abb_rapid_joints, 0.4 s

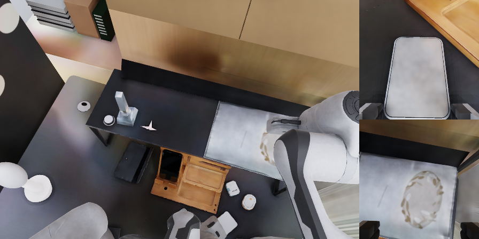R joints -1 -52 1 -152 0 114 45, 330 -313 433, 23 -1 -97, -2 -100 0, 78. L joints -139 33 44 -149 -15 155 -77, 68 -49 20, 31 27 -91, 64 -76 -1, 65. Camera 8 6 1133, 43 2 -90, 8 -100 1
T_ROB_R: MoveAbsJ [-1.1,-52.0,0.6,-152.5,0.2,114.1,45.3], vmax, fine, tool0;
T_ROB_R: g_MoveTo 77.9;
T_ROB_L: MoveAbsJ [-139.3,33.4,44.1,-149.2,-15.2,155.1,-76.9], vmax, fine, tool0;
T_ROB_L: g_MoveTo 64.8;

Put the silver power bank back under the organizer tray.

T_ROB_R: g_MoveTo 78.0;
T_ROB_L: MoveAbsJ [-139.5,33.4,44.2,-149.2,-15.2,154.9,-76.9], vmax, fine, tool0;
T_ROB_L: g_MoveTo 52.0;
